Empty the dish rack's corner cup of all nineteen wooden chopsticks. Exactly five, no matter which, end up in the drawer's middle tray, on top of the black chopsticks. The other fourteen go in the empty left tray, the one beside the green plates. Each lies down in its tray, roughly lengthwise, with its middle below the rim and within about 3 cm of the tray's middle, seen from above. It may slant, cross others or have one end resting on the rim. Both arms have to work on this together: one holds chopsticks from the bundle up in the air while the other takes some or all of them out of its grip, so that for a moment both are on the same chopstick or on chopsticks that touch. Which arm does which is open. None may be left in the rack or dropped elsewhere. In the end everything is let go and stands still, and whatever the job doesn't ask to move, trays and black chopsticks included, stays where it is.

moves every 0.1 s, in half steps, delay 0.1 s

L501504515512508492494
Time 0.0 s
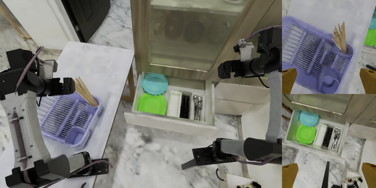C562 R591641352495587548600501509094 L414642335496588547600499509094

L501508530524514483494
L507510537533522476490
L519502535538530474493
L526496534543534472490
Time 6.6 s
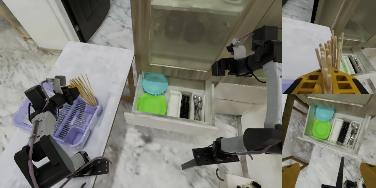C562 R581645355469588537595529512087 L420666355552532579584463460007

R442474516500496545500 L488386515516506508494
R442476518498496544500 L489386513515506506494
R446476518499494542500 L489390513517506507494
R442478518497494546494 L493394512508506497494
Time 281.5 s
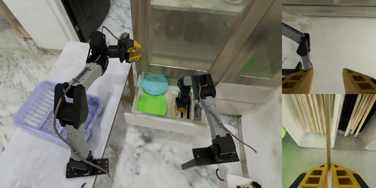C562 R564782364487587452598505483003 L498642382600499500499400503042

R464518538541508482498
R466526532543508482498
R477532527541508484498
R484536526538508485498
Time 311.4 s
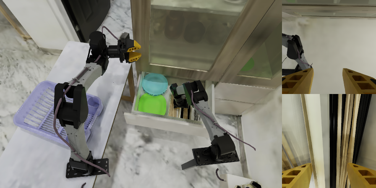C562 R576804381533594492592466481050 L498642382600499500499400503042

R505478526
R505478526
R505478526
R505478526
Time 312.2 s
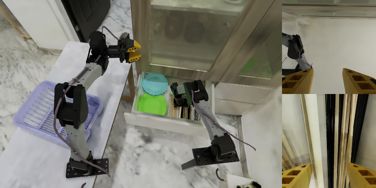C562 R576803382533594493592466481050 L498642382600499500499400503042

R502490511503500499508
R500494506503500499508
R499498504500500500500
R494500498
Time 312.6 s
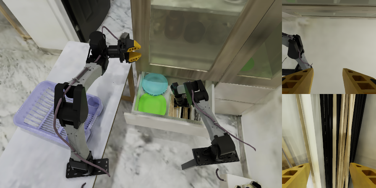C562 R577803382534594493592466481058 L498642382600499500499400503042

R495500502
R494502500
R494502500
R496500500
R494500500
R494500500
R494502500
R496502500
R495500502
R496502500
R494502500
R494500500
R496502500
R496502500
R495500502
R494500500
R493502502
R496502500
R494502500
R494502498
R494502498
R494502498
R494502498
R494502500
R494502498
R496502499500500500492
R498500499500500500492
hold
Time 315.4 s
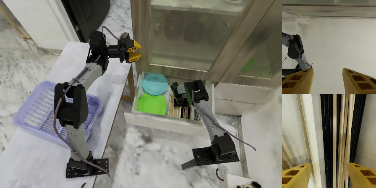C562 R577803383534594493592466480050 L498642382600499500499400503042

hold
R500504496
R501508492498500499500
R501510486
R502514484496500499500
R504516480494500500500
R503518475494500500500
R504518480
R502518477
R502518477494500500500
R502518477494500500500
R502518479
R502518479
R502518479
R502518479
R502518479
R502518479
R502518479
R502518479
R502514484
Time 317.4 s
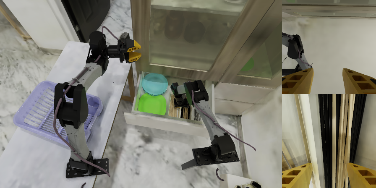C562 R577804382534594492592465481050 L498642382600499500499400503042

R501510487
R501510487
R501510487
R501510487
R501510487
R500510489
R500510489
R500510489
R501510487
R500510489
R500510489
R500510489
R500508489
R501510487
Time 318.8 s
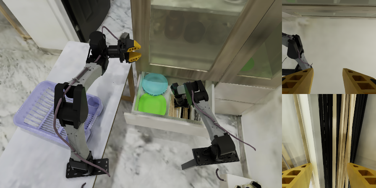C562 R577804382534594492592465481050 L498642382600499500499400503042

R498506493498500499508
R497502497498500499508
R494502498499500502513
R490504498501498503509
R487504499500498504512
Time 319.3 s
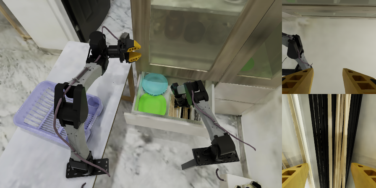C562 R578803381537592491591462481065 L498642382600499500499400503042

R487504501502500507509
R485506501502500507505
R480508501503500510500
R480508501503500510500
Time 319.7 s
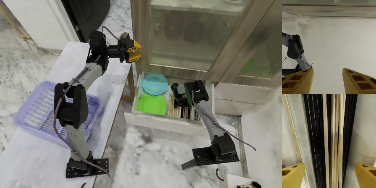C562 R579803381539592491590460482073 L498642382600499500499400503042

R480508501503500510500
R480508501503500510500
R482508502503500510500
R482508502503500510500
R480508501503500510500
R480508501503500510500
R480508501503502510500
R477508500502500511500
R470510499502498511500
R467510498501498513496
R460510497501498513500
R458510497501498513493
R458510497499496513495
R461508496500496511494
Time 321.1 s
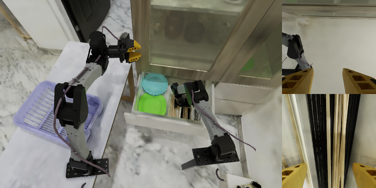C562 R578803382536593491591463482065 L498642382600499500499400503042

R467508496501496509500
R472506495499498508500
R474506494499498508500
R474506494500498506500
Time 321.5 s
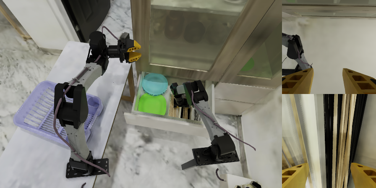C562 R576803382535593492592464482061 L498642382600499500499400503042

R476506495500498506500
R476506495500498506500
R476506495500498506500
R476506495500498506500
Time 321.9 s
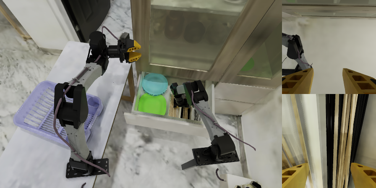C562 R576803382534594491592465482061 L498642382600499500499400503042

R476506495
R478504496
R481504495
R492500499
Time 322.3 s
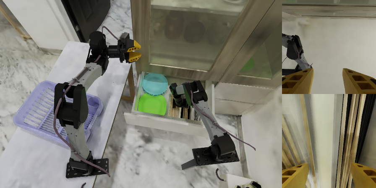C562 R574804381532594491593467483061 L498642382600499500499400503042

R496498499
R496498499
R496498499
R496498499
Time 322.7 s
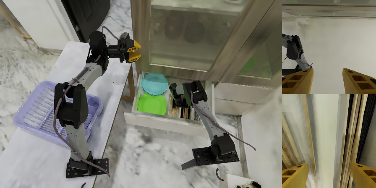C562 R574804381532594491593467483061 L498642382600499500499400503042

R496498499
R496498499
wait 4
R496486511502500501500
R494472526506500502500
R493468529506500502500
R492464531507500503500
R492464531507500503500
R492464531508500501500
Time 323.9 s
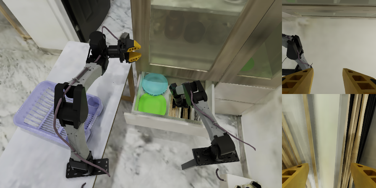C562 R574804381531595491593468483061 L498642382600499500499400503042

R494464532506500500500
R494464532506500500500
R495464535508500501500
R495464535508500501500
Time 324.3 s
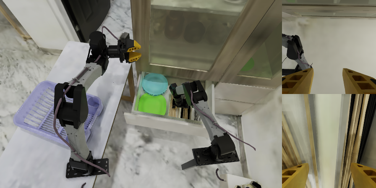C562 R573804381531595491593468483061 L498642382600499500499400503042

R496464533506500500500
R496464533506500500500
R495464535508500501500
R495464535509500499500
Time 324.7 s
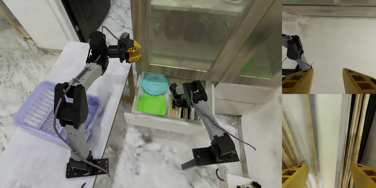C562 R573804381531595491593468483061 L498642382600499500499400503042

R496464533507500498500
R495464535509500499500
R495464535509500499500
R496464533507500498500
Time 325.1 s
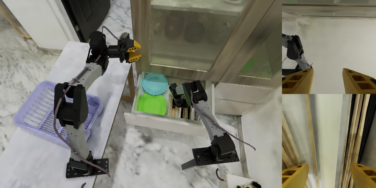C562 R573804381531595491593468483061 L498642382600499500499400503042

R496464533507500498500
R495464535509500499500
R497464535509500499500
R498464533507500498500
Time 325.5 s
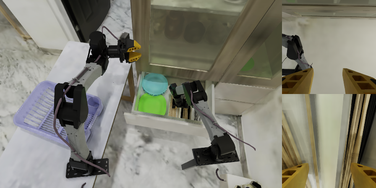C562 R573804381531595491593468483061 L498642382600499500499400503042

R498464533507500498500
R497464535509500499500
R497464535509500499500
R498464533507500498500
R498464533507500498500
R497464535509500499500
R497464535509500499500
R498464533507500498500
R498464533507500498500
R490446548512500502500
R482430562516500504500
R482420562516500504500
R486416559516500502500
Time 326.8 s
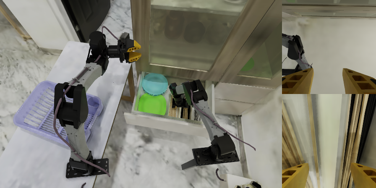C562 R572801383530595493594470483061 L498642382600499500499400503042

R494422543513500501500
R500428528511500500500
R485440511513502510507
R470446501518502520507
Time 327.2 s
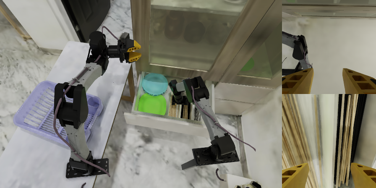C562 R571795383528596497594472482064 L498642382600499500499400503042

R458448497518502524515
R457450496514502525512
R461454500513502522505
R474460511511504515500
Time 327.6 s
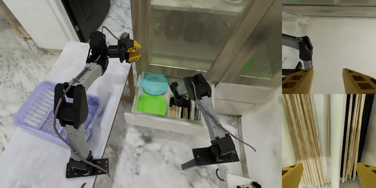C562 R565793378516599503597485481079 L498642382600499500499400503042

R479460515510504513511
R480460518513504511511
R479458520513504511505
R479458520511502511500
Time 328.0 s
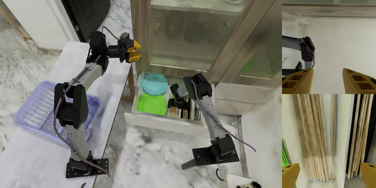C562 R563792376510599505598492480089 L498642382600499500499400503042

R479460520511502511500
R479462520513504511500
R483462521512504509500
R489464524509504505500
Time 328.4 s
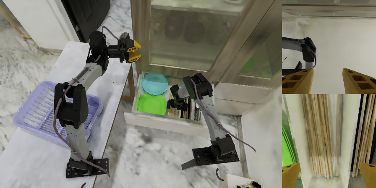C562 R560791374505600508598497480089 L498642382600499500499400503042

R491464529507502503500
R493464534509502504500
R493464534510502502500
R495464535510502502500
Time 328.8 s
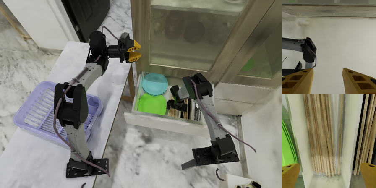C562 R560791374504600507598498479089 L498642382600499500499400503042

R496464533508502501500
R496464533508502501500
R495462535508502501500
R495462535508502501500
R495464535510502502500
R495464535510502502500
R496464533508502501500
R496464533508502501500
R496464533508502501500
R498464533509502499500
R498464533509502499500
R498464533509502499500
R498464533509502499500
R498464533509502499500
R497468529508502501500
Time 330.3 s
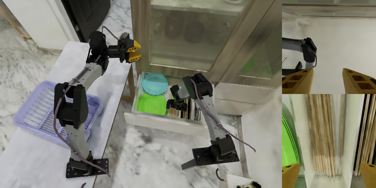C562 R559789376503599510598500479089 L498642382600499500499400503042

R502482516
R506496502
R508502495
R508502495
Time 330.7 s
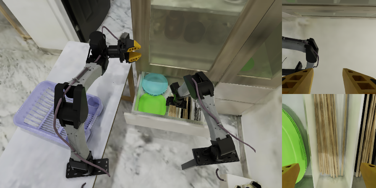C562 R558787378502599512598501479089 L498642382600499500499400503042

R508502497
R508502497
R508502497
R482502514503502510500
R457500535508502524500
R454500536508502524500
R438500549511502532500
R429504550512502537500
R440510539507502531500
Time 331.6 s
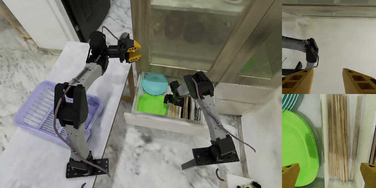C562 R551784386489597520596516479089 L498642382600499500499400503042

R451540522501500524500
R462566504497500518500
R472572494495500513500
R482570486493500508500
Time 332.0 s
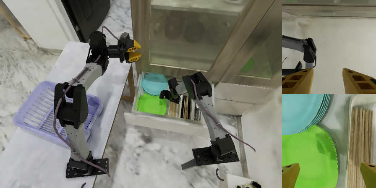C562 R544787391479595523594526479089 L498642382600499500499400503042

R483560493496500505500
R486556497
R490550492
R494550489
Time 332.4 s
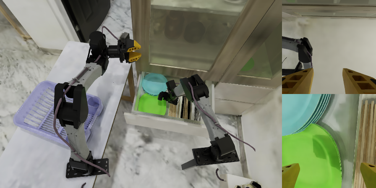C562 R542792392478595523594527479089 L498642382600499500499400503042

R495548490
R495546490
R494546487
R492548486
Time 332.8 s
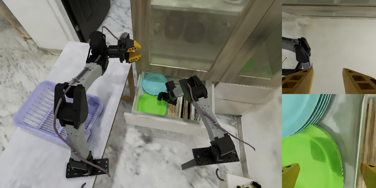C562 R541794393477594524594528479089 L498642382600499500499400503042

R493548484
R496544481493498502500
R499538480493498502500
R500534483493498502500
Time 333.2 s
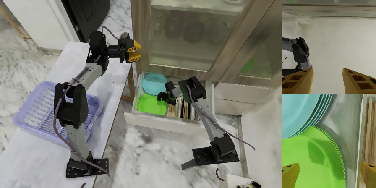C562 R540796394477594524594528479089 L498642382600499500499400503042

R500534483
R500532483
R500532483
R501534481
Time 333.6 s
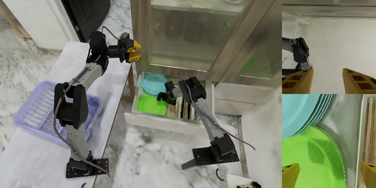C562 R540796394477594524594528479089 L498642382600499500499400503042

R501532481
R501534481
R501534481
R501532481
R501534481
R501534481
R501532481
R501534481
R501534481
R501534481
R501534481
R501534481
R503528482
R502516490
hold
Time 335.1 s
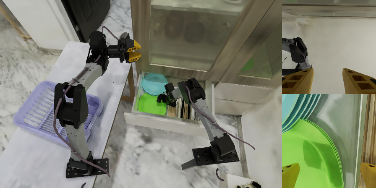C562 R540801391477595521594528478089 L498642382600499500499400503042

R498498506
R499498504
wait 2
R499504504
R495508502
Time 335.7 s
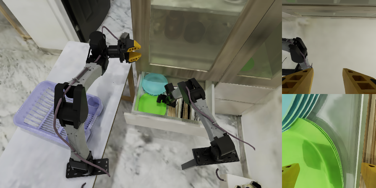C562 R540800391476595521593528479089 L498642382600499500499400503042

R496512500
R497518497
R500518496
R500516496
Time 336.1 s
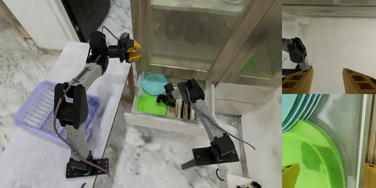C562 R539802392476595521594528479089 L498642382600499500499400503042

R501512498
R500510500
R501510496
R501510496
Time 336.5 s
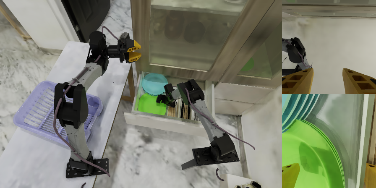C562 R539803392476595521594528479089 L498642382600499500499400503042

R502510494
R502510494
R502510494
R502510494
R502510494
R502510494
R502510494
R502510494
R503510493
R503510493
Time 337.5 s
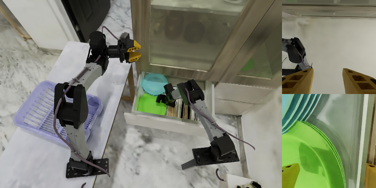C562 R539803392476595522594529479089 L498642382600499500499400503042

R503510493
R507508494499502497500
R512508496
R517508496498504495500
R521508495498504495500
R523510496496504494500
R524510494496504494500
R526510495497504492500
R526510493497504492500
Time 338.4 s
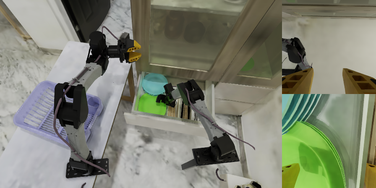C562 R539803392476595521594528479089 L498642382600499500499400503042

R524510494498504493500
R524510494498504493500
R524510494498504493500
R524510494498504493500
R524510494498504493500
R524510492498504493500
R524510494498504493500
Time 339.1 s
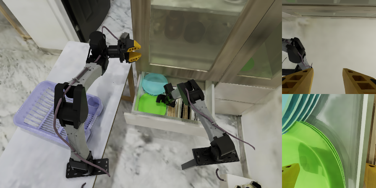C562 R539803392477595521594528479089 L498642382600499500499400503042

R522510493498504495500
R522510493498504495500
R522508493498504495500
R522508493498504495500
R522510493498504495500
R522510493498504495500
R522508493498504495500
R522508493498504495500
R522510493498504495500
R522510493498504495500
R522508493498504495500
R522508493498504495500
R522510493498504495500
R520508493498504495500
R522508493498504495500
R522510493498504495500
R522508493498504495500
R520508493498504495500
R520508493498504495500
R520510493498504495500
R526508495498506495500
R531510497498506495500
R531510497498506495500
R531508497498506495500
R527508496498506495500
R524510494498504495500
R522508493498504495500
R518508492498504495500
R518508492498504495500
R518508492498504495500
R518508492498504495500
R518510492498504495500
R518508492497504497500
R516508491
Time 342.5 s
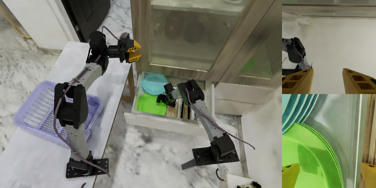C562 R540803393478595521594527478089 L498642382600499500499400503042

R516508491
R516508491
R516508491
R516508491
R514508491
R514508491
R513508490
R513508490
R518508492498502495500
R524508492498504495500
R524508492498504495500
R526508493496504494500
R529510492497504492500
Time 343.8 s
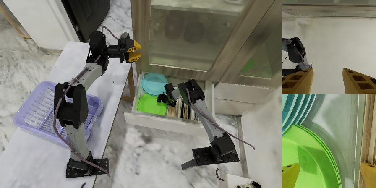C562 R541803393478595522594527477089 L498642382600499500499400503042

R526510493497504492500
R524508492498504493500
R520508493498502493500
R517510489496502494500
R513508488496502494500
R511508489
R511508489
R511508489
R511508489
R511508489
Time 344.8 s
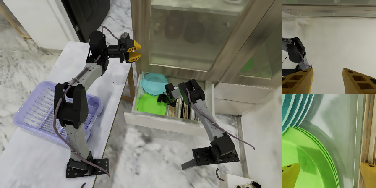C562 R542803393479595522594526476089 L498642382600499500499400503042

R511508489
R509508488
R509508488
R509508488
R506502496499500497500
R502496505501500498500
R503498503501500498492
R503498503501500498492
R500498504
R497496503
R497496503
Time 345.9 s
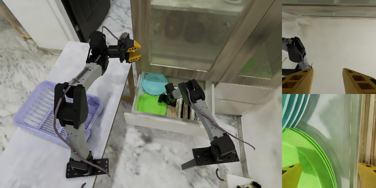C562 R543803393480596522594525476082 L498642382600499500499400503042

R497496503
R497496503
R497496503
R497496503
R497496503
R497496503
R497496503
R497496503
R497496503
R497496503
R497496503
R497496503
R497496503
R497496503
R497496503
R499496504
R499496504
R499498504
R499498504
R499498504
R499498504
R499496504
R499498504
R497498503
R497496503
R497498503
R497498503
R497498503
R497498503
R497498503
R500498504
R502496505501500498500
R504498506501502498494
R508498507503502499494
R506496511503502499500
R506496511
R508496512503502499500
